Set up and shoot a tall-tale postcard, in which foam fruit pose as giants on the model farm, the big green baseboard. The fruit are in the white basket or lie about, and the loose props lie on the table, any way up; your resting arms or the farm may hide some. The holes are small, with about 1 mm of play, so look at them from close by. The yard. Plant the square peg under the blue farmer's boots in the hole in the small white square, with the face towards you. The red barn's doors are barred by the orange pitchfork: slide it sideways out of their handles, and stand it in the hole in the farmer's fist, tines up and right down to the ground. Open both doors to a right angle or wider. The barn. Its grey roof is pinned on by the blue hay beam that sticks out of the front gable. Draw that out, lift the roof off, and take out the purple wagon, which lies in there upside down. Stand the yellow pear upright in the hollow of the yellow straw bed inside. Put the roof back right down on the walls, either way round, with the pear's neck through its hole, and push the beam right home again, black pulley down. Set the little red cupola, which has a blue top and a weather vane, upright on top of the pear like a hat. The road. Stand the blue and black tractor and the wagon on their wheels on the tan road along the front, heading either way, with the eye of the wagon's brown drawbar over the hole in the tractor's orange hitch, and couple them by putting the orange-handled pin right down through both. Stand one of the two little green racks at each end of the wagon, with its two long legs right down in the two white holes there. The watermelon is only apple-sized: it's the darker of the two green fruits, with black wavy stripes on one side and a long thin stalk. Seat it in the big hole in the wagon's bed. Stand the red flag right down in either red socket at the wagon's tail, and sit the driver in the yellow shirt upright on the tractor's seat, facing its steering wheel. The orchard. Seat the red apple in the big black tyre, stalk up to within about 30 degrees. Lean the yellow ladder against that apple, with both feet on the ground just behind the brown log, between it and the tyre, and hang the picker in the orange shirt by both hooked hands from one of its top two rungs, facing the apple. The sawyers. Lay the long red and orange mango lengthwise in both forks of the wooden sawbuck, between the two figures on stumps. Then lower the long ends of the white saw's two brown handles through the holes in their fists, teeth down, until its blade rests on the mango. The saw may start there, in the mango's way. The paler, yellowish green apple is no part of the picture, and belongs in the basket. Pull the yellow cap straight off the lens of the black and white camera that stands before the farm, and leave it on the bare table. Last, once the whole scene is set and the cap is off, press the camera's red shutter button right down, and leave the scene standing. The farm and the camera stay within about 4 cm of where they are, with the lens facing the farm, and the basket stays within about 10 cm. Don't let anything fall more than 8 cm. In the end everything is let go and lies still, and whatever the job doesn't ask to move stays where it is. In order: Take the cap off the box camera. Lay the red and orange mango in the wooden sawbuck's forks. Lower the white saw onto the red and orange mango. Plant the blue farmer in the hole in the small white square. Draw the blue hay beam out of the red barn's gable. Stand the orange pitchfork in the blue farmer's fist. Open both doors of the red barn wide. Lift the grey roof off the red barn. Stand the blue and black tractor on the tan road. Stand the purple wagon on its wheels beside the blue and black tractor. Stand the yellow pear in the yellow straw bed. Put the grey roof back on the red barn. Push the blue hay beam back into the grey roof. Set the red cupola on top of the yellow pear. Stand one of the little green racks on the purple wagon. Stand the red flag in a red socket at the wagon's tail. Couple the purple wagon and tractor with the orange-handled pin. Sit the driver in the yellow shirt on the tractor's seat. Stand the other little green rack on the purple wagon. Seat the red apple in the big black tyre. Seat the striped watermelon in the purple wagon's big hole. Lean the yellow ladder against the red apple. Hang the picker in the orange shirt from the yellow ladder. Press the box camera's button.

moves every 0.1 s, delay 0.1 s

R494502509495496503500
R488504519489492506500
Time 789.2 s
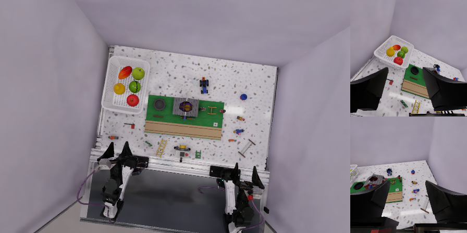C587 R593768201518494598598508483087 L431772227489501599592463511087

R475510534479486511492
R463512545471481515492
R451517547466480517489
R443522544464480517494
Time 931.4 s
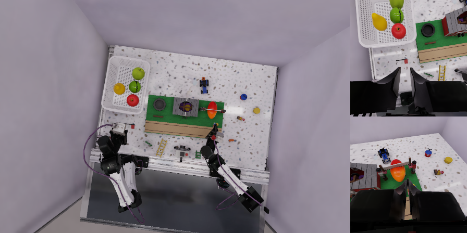C587 R565820250533521592594500466003 L432798243518564574597501475025

R503508497
R503508497
R502506498
R502503499
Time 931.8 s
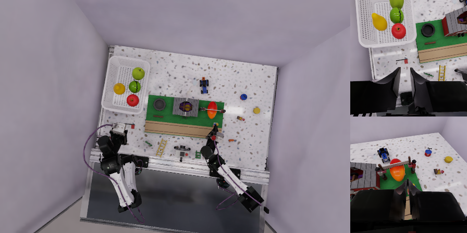C587 R565821250534521592594500466003 L432798243518564574597501475025

R501503499
R501503499
R501503499
R501503499
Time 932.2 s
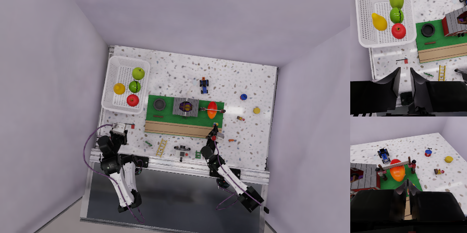C587 R565821250534520592594501466003 L432798243518564574597501475025

R501503499
R501503499
R501503499
R501503499
R501503499
R500495500500500500498
R499487500
R500476499
R501466498
R500468500501499501498
R498472502503499502498
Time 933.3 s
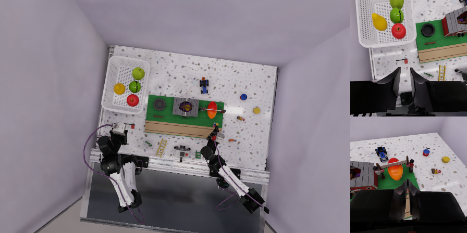C587 R567819248534522591594498465003 L432798243518564574597501475025

R497485502503499502498
R496491504502499502498
R496493504503499502498
R496493504503499502498
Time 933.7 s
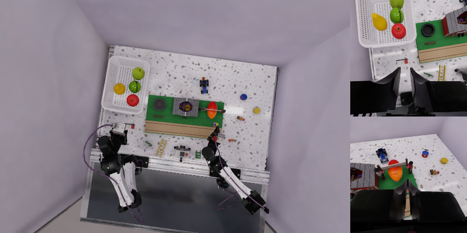C587 R567817248534522591594497465003 L432798243518564574597501475025

R496495504503499503498
R495496505503499503498
R495494505504499503498
R495492505504499504498
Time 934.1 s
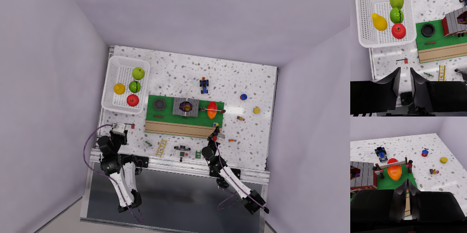C587 R567819248534523591594496466003 L432798243518564574597501475025

R495490505505499504498
R494488506505499504498
R494488506505499504498
R495488505504499504498
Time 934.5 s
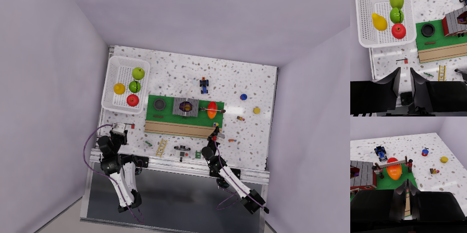C587 R567819248534523591594496466003 L432798243518564574597501475025

R495490505504499503498
R496491504503499502498
R497492503
R498495502
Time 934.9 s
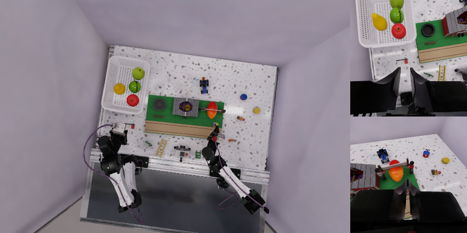C587 R566818248534521592594499466003 L432798243518564574597501475025

R498496501
R499496501
R499497501
R499497501
R499497501
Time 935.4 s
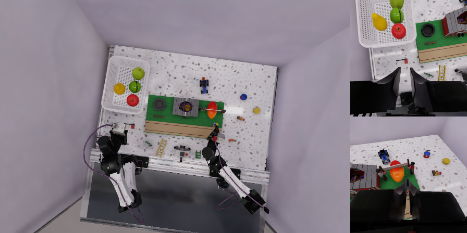C587 R566817249533520592594500466003 L432798243518564574597501475025

R500498500
hold
hold
hold
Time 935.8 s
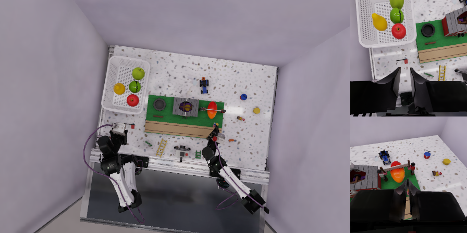C587 R566816249533520592594500466003 L432798243518564574597501475025

R501505499
R502508499499501500498
R502511499
R502511499
R502513499
R503516498
R503517498
R504518497
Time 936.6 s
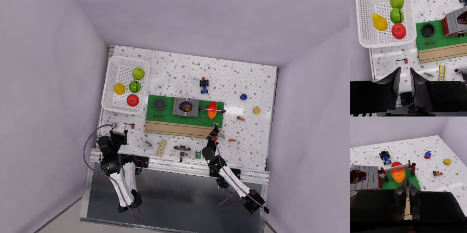C587 R565817249533520592594501466003 L432798243518564574597501475025

R504518497
R504518497
R504516497
R504515497
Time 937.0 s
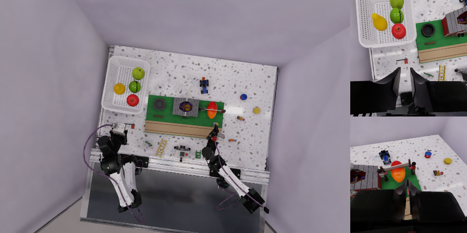C587 R565818249533520592594501466003 L432798243518564574597501475025

R504514497
R504514497
R504514497497501499498
R504512497497500499498
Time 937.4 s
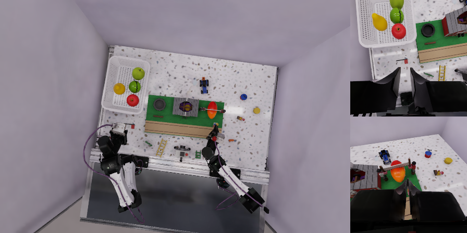C587 R566819249533520592594501466003 L432798243518564574597501475025

R502506498
R501504498
R501502499
hold
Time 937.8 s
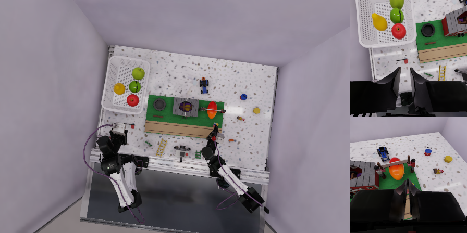C587 R566822249533521592594500467003 L432798243518564574597501475025

hold
hold
hold
hold
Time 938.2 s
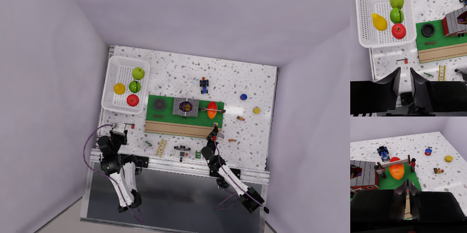C587 R566822249532522592594500467003 L432798243518564574597501475025

hold
R500492500
R500486500
R500475501
